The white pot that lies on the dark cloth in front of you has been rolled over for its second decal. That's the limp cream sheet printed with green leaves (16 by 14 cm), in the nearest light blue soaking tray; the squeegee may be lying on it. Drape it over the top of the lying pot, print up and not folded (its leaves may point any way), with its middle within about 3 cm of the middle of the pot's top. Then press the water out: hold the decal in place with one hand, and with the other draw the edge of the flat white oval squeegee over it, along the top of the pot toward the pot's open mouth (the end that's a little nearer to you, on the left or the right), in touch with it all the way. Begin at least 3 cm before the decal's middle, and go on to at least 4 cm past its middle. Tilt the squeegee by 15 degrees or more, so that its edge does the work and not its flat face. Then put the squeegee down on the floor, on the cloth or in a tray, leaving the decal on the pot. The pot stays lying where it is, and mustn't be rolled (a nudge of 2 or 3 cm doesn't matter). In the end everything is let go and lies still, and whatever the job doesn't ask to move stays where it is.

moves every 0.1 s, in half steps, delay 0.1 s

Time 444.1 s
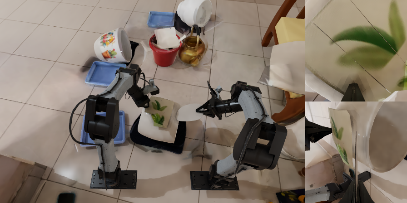C559 R546677344419556517553583483004 L488696360542590491543472414000

R493474505509502509500 L501510494
R494482503507502507500 L501510494
R496490502 L501510494
L501510494
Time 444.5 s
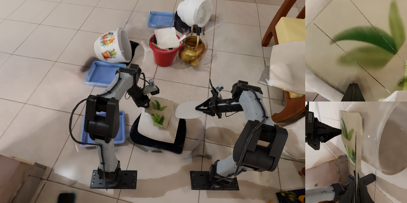C559 R545673345416551520549586487004 L488696360542590491543472414000

L501510494
R500504498 L501510494
R502506498 L501510494
R502506498 L501510494
R500504498 L501510494
R500506498 L501510494
R500506496 L501510494
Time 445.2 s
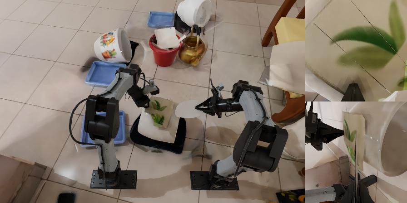C559 R545673345416550521548587487004 L488696360542590491543472414000

R500504496 L501510494
R500504496 L501510494
R520484496498502496500 L502506500500502504500
R542462495496506497500 L502500504502502502500
R557444503501508494500 L505496507504502501500
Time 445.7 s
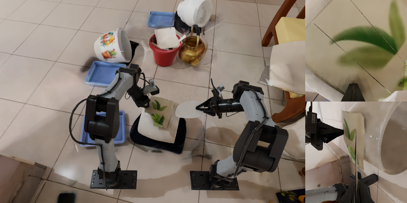C559 R547672344416550520547586483004 L488696360542590491543472414000

R558486513511510489500 L505490511506502501500
R554538511506510487500 L506486517508502501500
R547568502499510490500 L506482519510502501500
R536584496493510493500 L506472517508502501500
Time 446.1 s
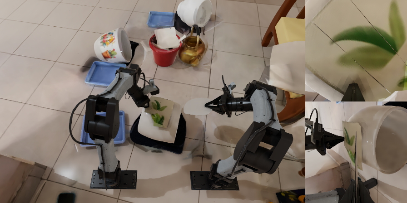C559 R557670345421553530549585481004 L488696360542590491543472414000

R528592497493508493500 L508462515508502501500
R521594493491508495500 L508454513506502499500
R519596494488510498500 L507448511506502497500
R517596492488510499500 L507446509506502497500
